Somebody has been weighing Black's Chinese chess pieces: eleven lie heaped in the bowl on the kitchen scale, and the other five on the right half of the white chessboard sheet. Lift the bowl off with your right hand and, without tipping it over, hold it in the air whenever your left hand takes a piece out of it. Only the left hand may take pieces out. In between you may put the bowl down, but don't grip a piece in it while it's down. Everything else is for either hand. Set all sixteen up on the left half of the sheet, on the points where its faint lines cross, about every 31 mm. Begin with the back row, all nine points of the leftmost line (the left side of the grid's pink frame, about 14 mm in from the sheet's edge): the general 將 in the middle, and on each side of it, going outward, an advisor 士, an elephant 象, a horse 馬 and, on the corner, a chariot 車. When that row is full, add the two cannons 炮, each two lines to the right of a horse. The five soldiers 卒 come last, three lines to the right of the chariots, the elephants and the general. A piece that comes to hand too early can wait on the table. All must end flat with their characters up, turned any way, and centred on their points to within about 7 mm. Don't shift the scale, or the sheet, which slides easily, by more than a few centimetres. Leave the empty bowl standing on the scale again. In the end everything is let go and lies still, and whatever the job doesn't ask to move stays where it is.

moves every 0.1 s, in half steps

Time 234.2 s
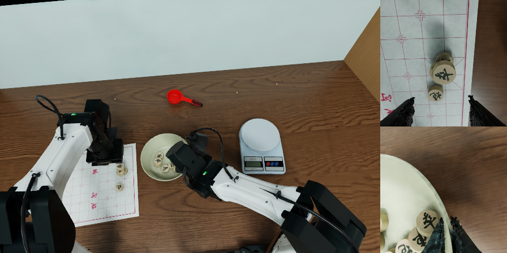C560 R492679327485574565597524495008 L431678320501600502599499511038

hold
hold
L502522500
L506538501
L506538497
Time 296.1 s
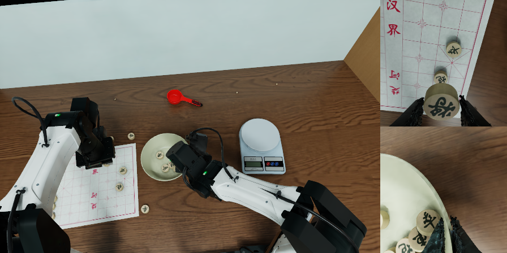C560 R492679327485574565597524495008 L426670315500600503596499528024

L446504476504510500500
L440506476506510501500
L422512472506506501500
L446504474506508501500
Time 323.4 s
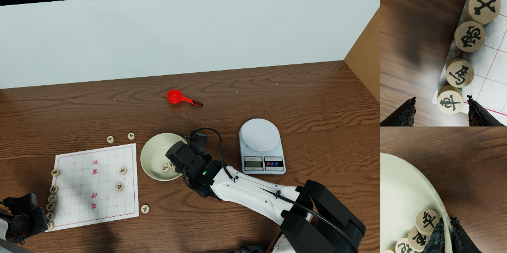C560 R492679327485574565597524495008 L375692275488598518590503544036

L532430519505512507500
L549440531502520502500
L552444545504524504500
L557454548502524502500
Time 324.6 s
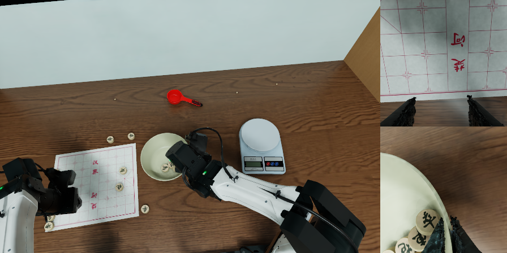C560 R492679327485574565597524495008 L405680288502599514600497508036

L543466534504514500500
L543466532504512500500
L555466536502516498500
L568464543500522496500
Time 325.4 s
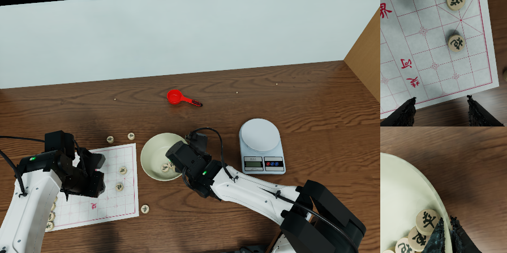C560 R492679327485574565597524495008 L424673298507599510599494484036

L553476533501514494500
L555478534501514494500
L565480533497518494500
L580478540497524492500
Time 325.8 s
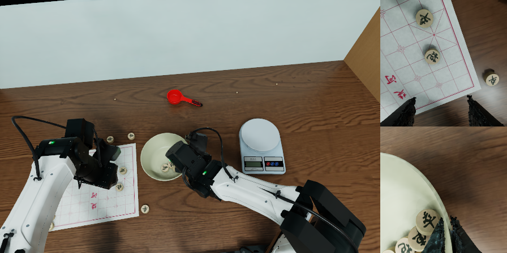C560 R492679327485574565597524495008 L432671303509599507596493474036

L559482532499516492500
L559484532499516492500
L569484533497518494500
L584484541497524492500
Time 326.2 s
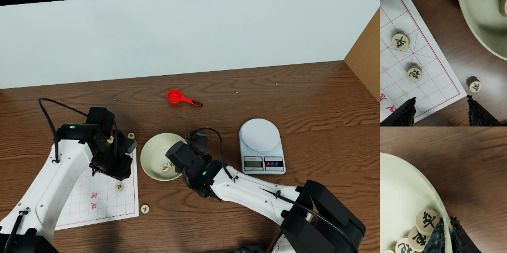C560 R492679327485574565597524495008 L443669309512599502592490461036

L561488528497516492500
L561490528497516492500
L569490531495520493500
L587490539495526491500
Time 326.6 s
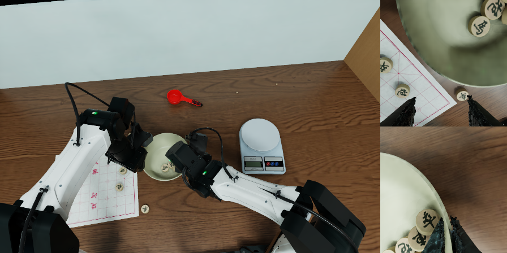C560 R492679327485574565597524495008 L454669314513599497587487452036

L563492528497520494500
L558496524497518494500
L554498522497518494500
L558502522497520492500
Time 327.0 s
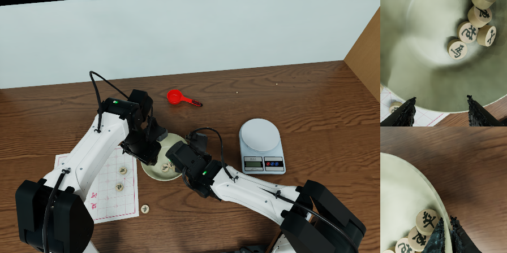C560 R492679327485574565597524495008 L462669318513599494582485445036

L551504517497518492500
L535498512499512494500
L524504504501508494500
L516508500501506494500
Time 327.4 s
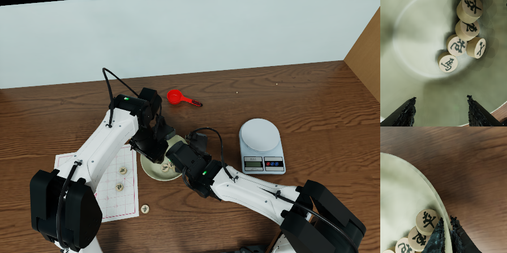C560 R492679327485574565597524495008 L467671320514599491579484441036

L514514497498506496500
L515520493498506496500
L513524489496504496500
L511528487494504497500
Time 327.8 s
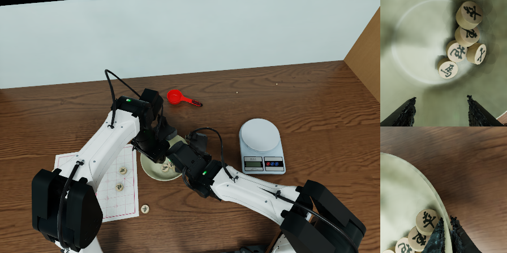C560 R492679327485574565597524495008 L468673321514599493578484440036

L511526487494504497500
L511522489496504498500
L507516489496502498500
L507512489496502498500
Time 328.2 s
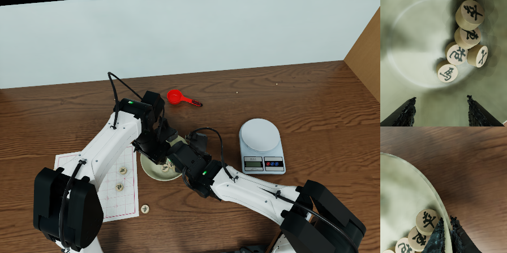C560 R492679327485574565597524495008 L468675321514599492578484440036

L507508491
L507508491
L507508491
L507506493
L505504494
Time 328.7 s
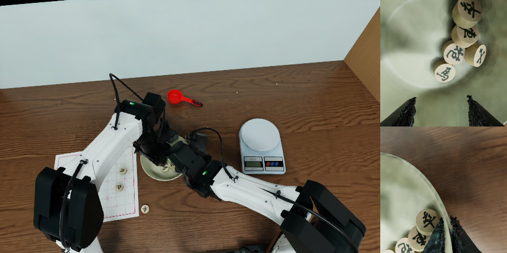C560 R492679327485574565597524495008 L469676320515599491578483439036

L502502496
hold
hold
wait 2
L501520494500500500505
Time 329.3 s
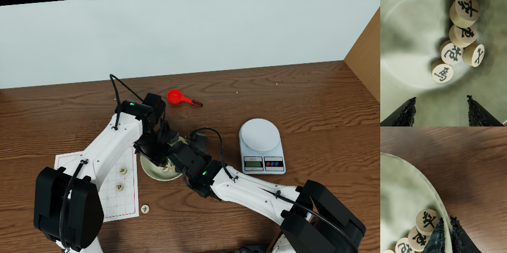C560 R492679327485574565597524495008 L469677319515598491578482439037

L501538490500500500505
L499536486
L501528488
L503524492
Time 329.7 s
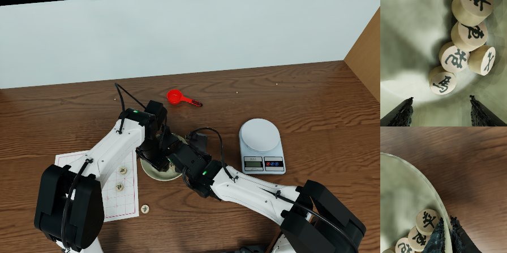C560 R492679327485574565597524495008 L469683318515598490577482439040

L503522492
L501514494
L500512498
L502512500
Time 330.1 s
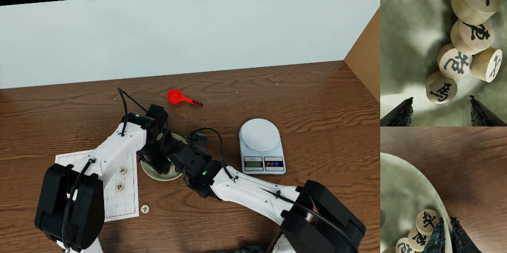C560 R492679327485574565597524495008 L470686317516598491577482438040

L502514498
L502516498
L502516498
L500518498
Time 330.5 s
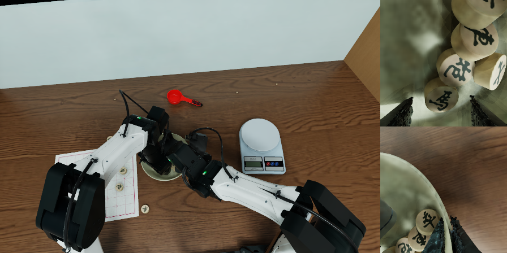C560 R492679327485574565597524495008 L470688317516598491576482438040

L500514498
L500508498
L500504498
hold
hold
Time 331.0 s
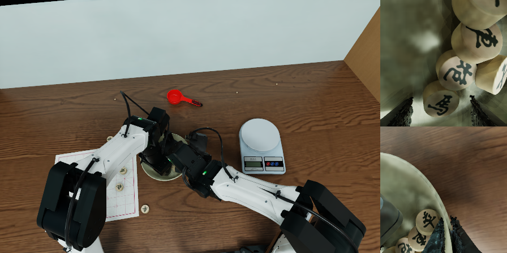C560 R492679327485574565597524495008 L470689317516598491576482438040

hold
hold
hold
hold
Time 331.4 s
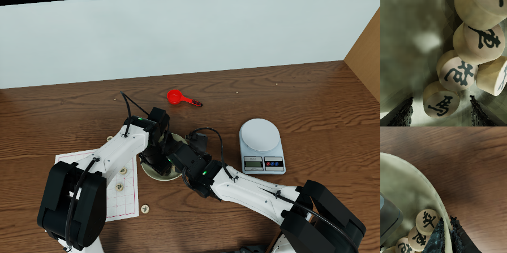C560 R492679327485574565597524495008 L470689317515598491577482439040

hold
hold
L500500500500502500495
L500502500500502500495
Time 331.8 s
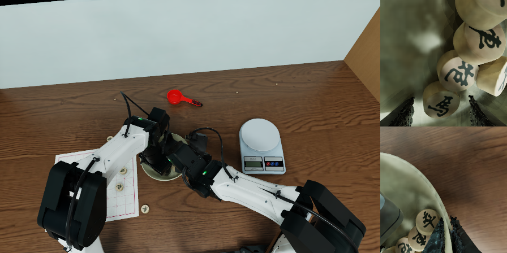C560 R492679327485574565597524495008 L470689317515598491577482439038

L500500500500502500495
L500500500502502500495
L500500500502502500495
L500498500500500500495
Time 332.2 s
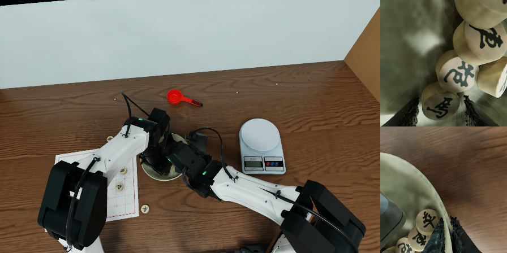C560 R492679327485574565597524495008 L470690316515598490577482439030

L500496502502500500495
L500496502502500500495
L500496502502500500495
L500496504502500500495
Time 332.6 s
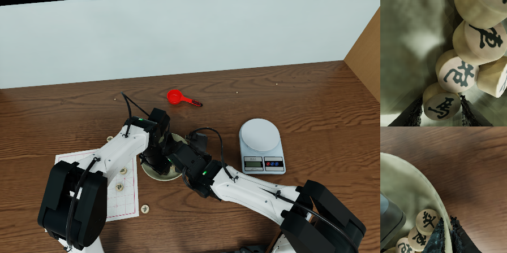C560 R492679327485574565597524495008 L470690316515598490577482439026

L500496502502500500495
L500496502502500500495
L498488504504500498508
L497480506506500497500
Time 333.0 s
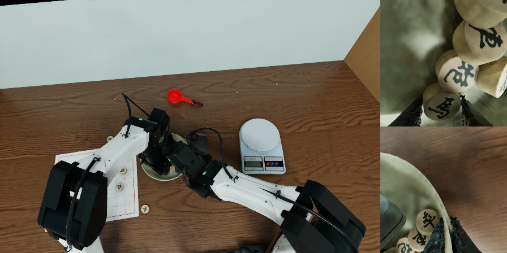C560 R492679327485574565597524495008 L470690316515598490577482439026

L497472508508500497500
L497464510511500495500
L495450510511500495500
L495440510511500495500
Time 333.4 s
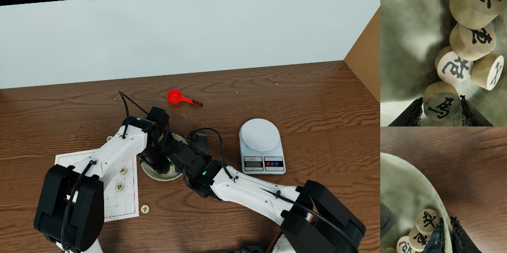C560 R492679327485574565597524495008 L470687316516598493577483439026

L495414512508502497500
L494386519511502495500
L477366530513498495500
L457360532515492495500
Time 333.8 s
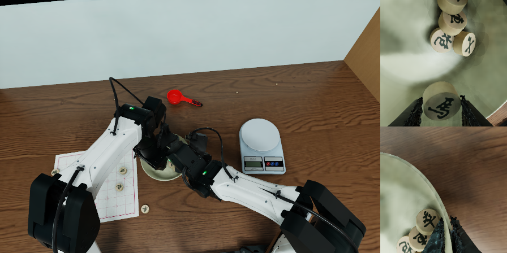C560 R492679327485574565597524495008 L468672316515598490577482439026

L433396531514488497500
L421434528514486499500
L410462519510484503500
L436472514508490503500
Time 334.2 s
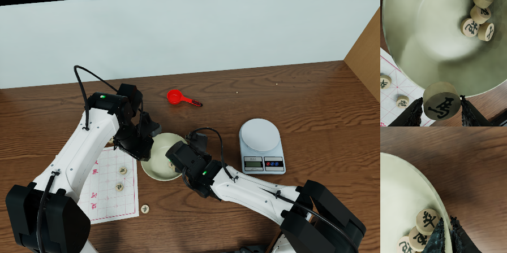C560 R492679327485574565597524495008 L457664319516598495583483446026

L433476511508490505500
L425480509508488505500
L405484508505484507500
L427486503505490507500
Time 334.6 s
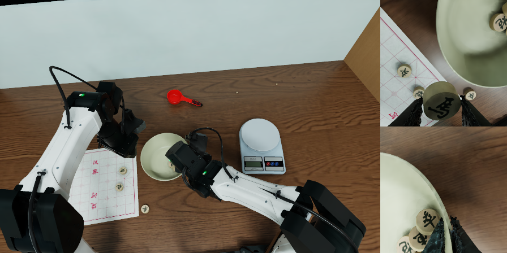C560 R492679327485574565597524495008 L446664321515599497587485453026

L430494499503490506500
L424500498501490506500
L404504498501484508500
L428502497501490508500
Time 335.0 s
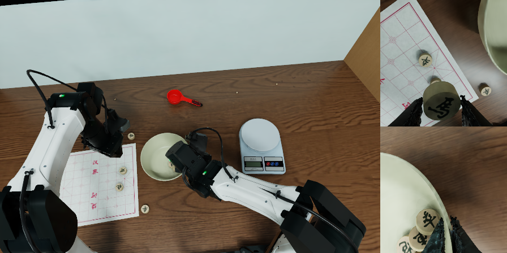C560 R492679327485574565597524495008 L434664322514599498591487460026

L430510499499490508500
L425516503499490506500
L407524503499486508500
L430524499497490506500
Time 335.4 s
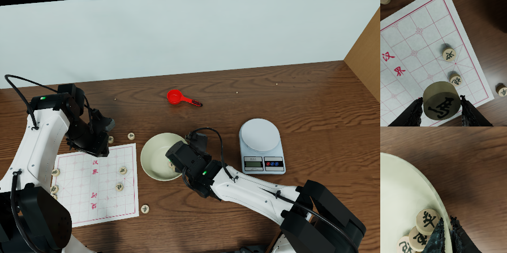C560 R492679327485574565597524495008 L424665323511599501594490466026

L432532497493490505500
L426536499493488505500
L407540501493484505500
L430530497493490505500
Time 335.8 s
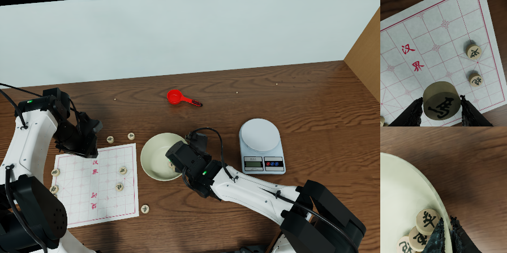C560 R492679327485574565597524495008 L413670323510600500596491474026

L432528499495490506500
L425528505497490506500
L407532505497486508500
L427522505497490506500
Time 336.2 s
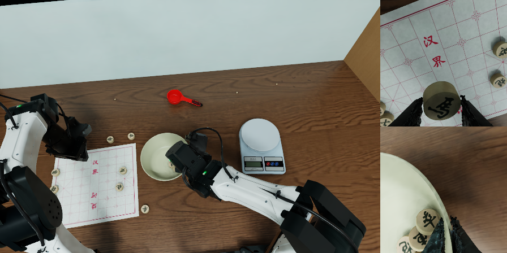C560 R492679327485574565597524495008 L404675323509600498597491480026

L427516509499490508500
L420514514501488508500
L402522514501484510500
L423518508501488508500
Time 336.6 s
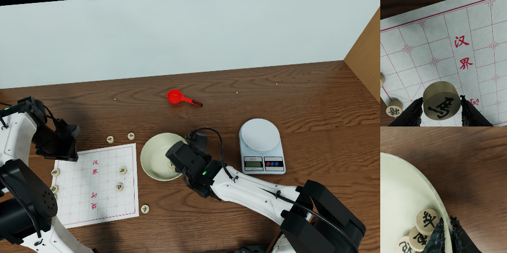C560 R492679327485574565597524495008 L392679323507600498599493488026

L423518508499488508500
L419516510499488508500
L402524510499484508500
L423518502499488506500
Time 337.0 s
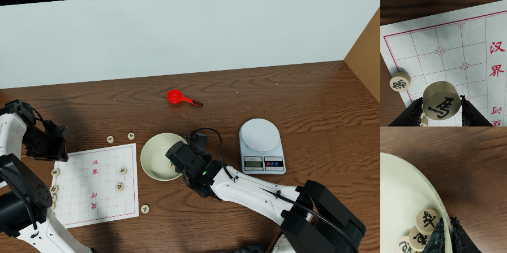C560 R492679327485574565597524495008 L383682325506600497600494494026

L429520503499490508500
L435520508501492508500
L433522509501490508500
L438524502499490506500
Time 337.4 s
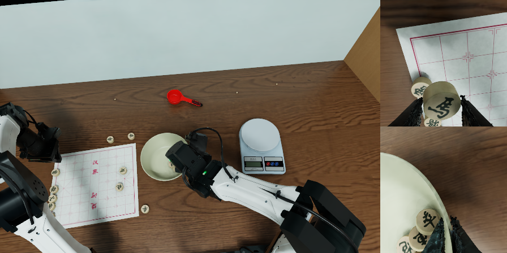C560 R492679327485574565597524495008 L375687325504600497600496500026

L450514501499494506500
L464514502499496506500
L472516503
L476520502
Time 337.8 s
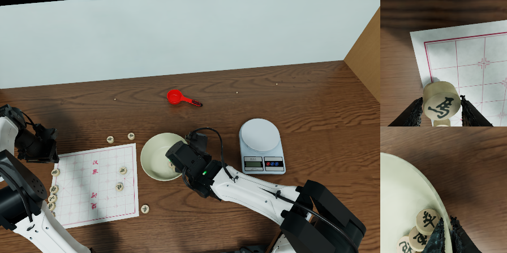C560 R492679327485574565597524495008 L372689326503600498600497502026

L478522498
L481526494
L483530490
L485532486
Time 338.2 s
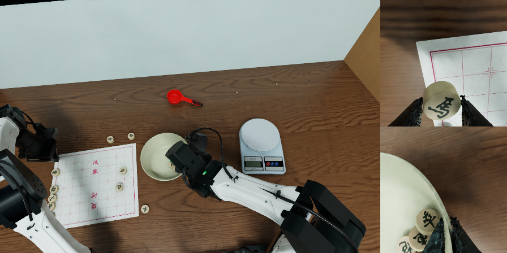C560 R492679327485574565597524495008 L370691328501600500600499502026

L487528485494498499500
L488524483494498499500
L488520483494498499500
L488518483494498499500
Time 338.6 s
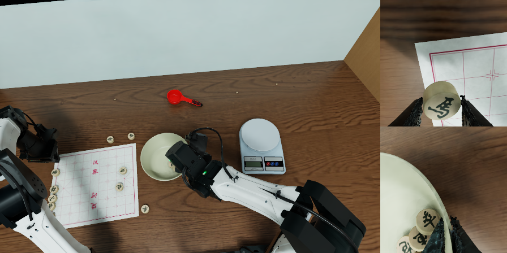C560 R492679327485574565597524495007 L370692328501600500600499502026

L487516485494498499500
L487516485494498499500
L489514487
L495508491
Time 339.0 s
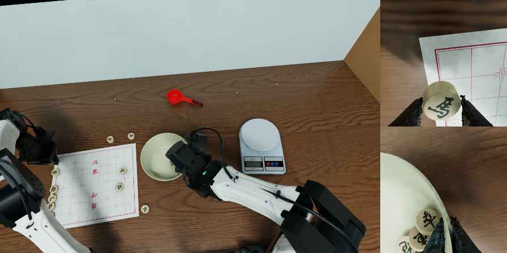C560 R492679327485574565597524495007 L369694326502600498600499503026

L498502496
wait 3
L502508498498500498500
L504516496496500498500
L504516496
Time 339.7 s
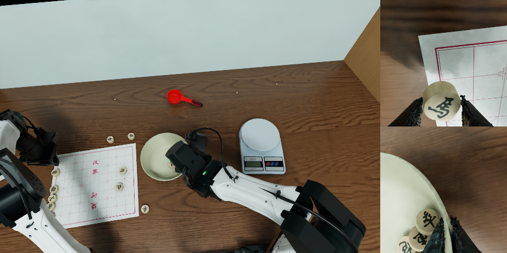C560 R492679327485574565597524495007 L369695325502600496600498502026

L504516498
L502514500498500498500
L502514502
L502516500498500498500
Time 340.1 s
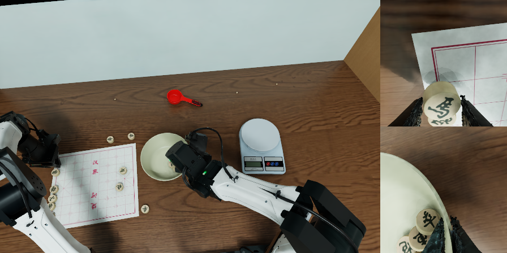C560 R492679327485574565597524495007 L369698325503600494600497503026

L500514500498500498500
L500514500
L500510500
L500504502
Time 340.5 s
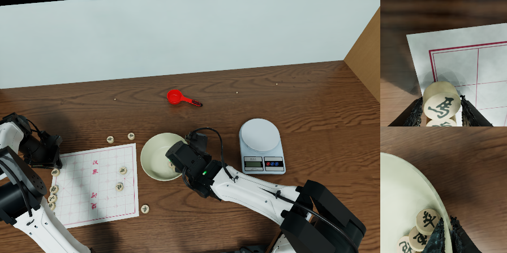C560 R492679327485574565597524495007 L369700324504600493600496502026

hold
hold
hold
L498500502500500500514
L500500502500500500511
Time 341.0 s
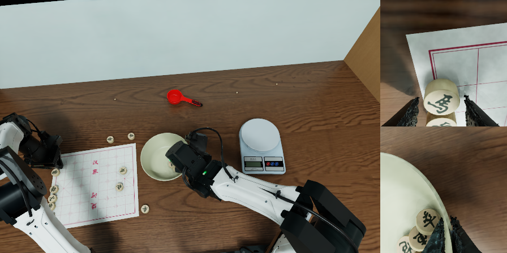C560 R492679327485574565597524495007 L369700324504600493600496502035

L498500502500500500505
hold
hold
hold
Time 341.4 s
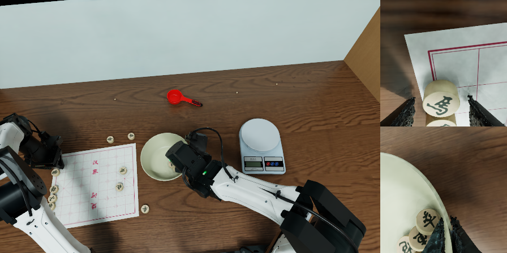C560 R492679327485574565597524495007 L370700324504600493600496502037

R521500510500492502494 L495478508506500503500
R542498520500486502494 L491458513509500507500
R567500529498478500494 L486442517513500509500
R577500532496472498494 L484426522517500512500
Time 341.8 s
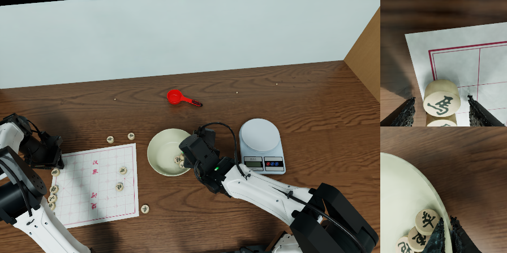C560 R500678332482573566597526498007 L369700324504600493600496503037

R554504520494472495494 L484422522519500514500
R547506515494466497494 L496406518519500512500
R551506517494464499494 L509398509517500510500
R543506512496468500494 L514410505513500507500
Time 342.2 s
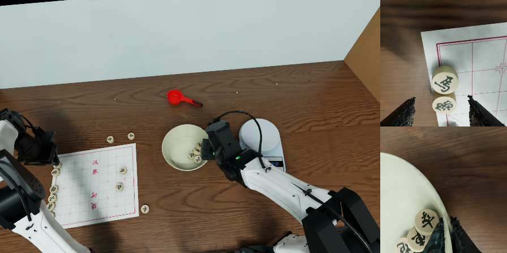C560 R509678337477575562597525506007 L369693325501600497600499502037

R539502512498468502494 L539424496512502505500
R535502510496466502494 L564438486512504503500
R543502514496466504494 L581442476512504501500
R542498518498466502494 L590440483514504501500
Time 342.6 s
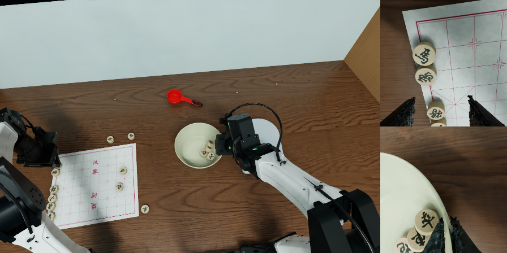C560 R521679341471576558596524515007 L376685320499600500600501500037

R538492524500466504494 L590442483516502500500
R535488530502464504494 L592448481516502498500
R537490532501464506494 L593450479516500498500
R537492532501464506494 L593450479514500497500
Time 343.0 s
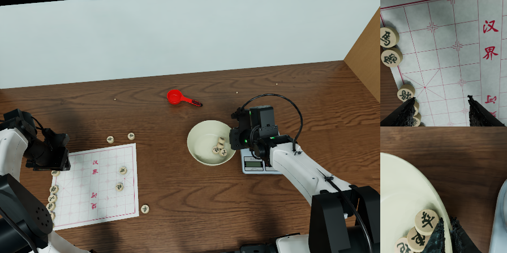C560 R530678345466577554594525525007 L389679316499600504600501497037

R537492532501464506494 L593452479514500497500
R537490534503464506494 L593454477514500497500
R537488534505466507494 L595456475515500495500
R539488534505466507494 L593456473515500495500
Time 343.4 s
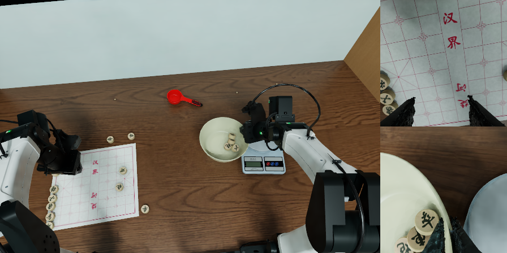C560 R540677350460578548590525535007 L402673312499600509600502494037

R541488534505466509494 L593462471513500495500
R547490537505466509494 L596466467513500493500
R543490534507466509494 L590472469511498493500
R546488539509464509494 L561480476507496493500
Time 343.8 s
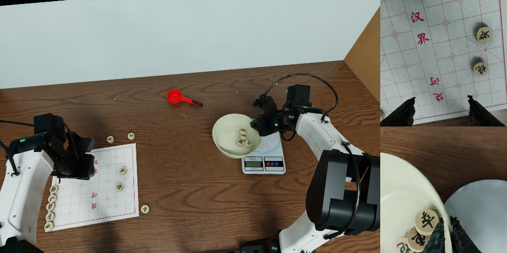C560 R549677354454579542586526544007 L415668308499599515600502492037

R552488541509462509494 L536488485505494494500
R543490536511468509494 L519494490503496494500
R546490539511468509494 L519494490
R551490537509466509494 L519494490
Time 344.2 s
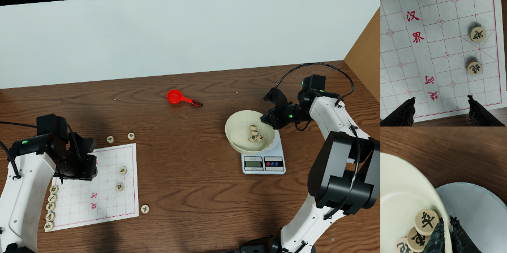C560 R559675359449579534579528555007 L416668308500599515600501493037

R544492539511472509494 L517494490
R547496537513472509494 L515494493
R539496530509474511494 L510496497
R539498532511476511494 L506498499
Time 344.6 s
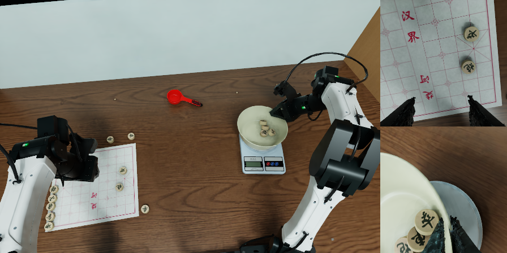C560 R567674364445578529572527564007 L418667307501599517600500494037

R528502525511482511494
R516514518509486511494
R505522513507490511494
R503526508503492512494
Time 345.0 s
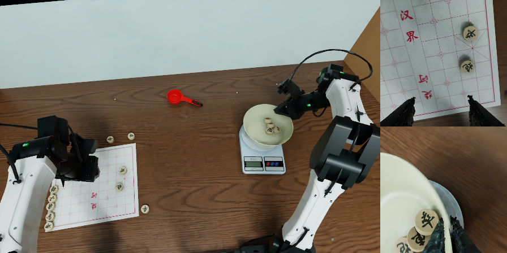C560 R571676367444578528568524569007 L418667307502599517600499494037

R502526504501496514494
R502524504503498512494
R498522502501500514494
R496524500501500514494
